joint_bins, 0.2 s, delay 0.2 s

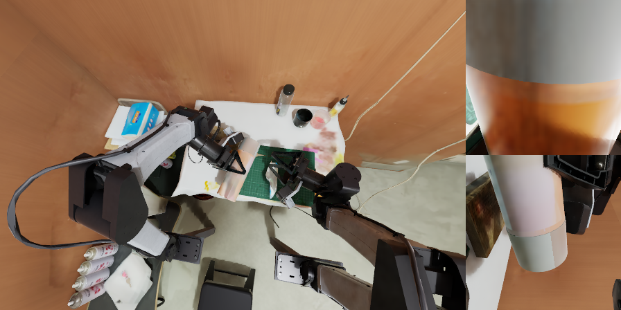R joints -2 93 22 58 -68 -100, 307 -83 144, 39 92 -8, 6 6 100, 97. L joints -13 109 78 -72 53 17, 272 32 128, -31 -75 -59, -23 -54 81, 62. Camera 133 -13 643, 34 12 -93, 15 -99 -7

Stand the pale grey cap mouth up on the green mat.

128 129 128 131 128 129 254 128 128 128 128 129 128 56
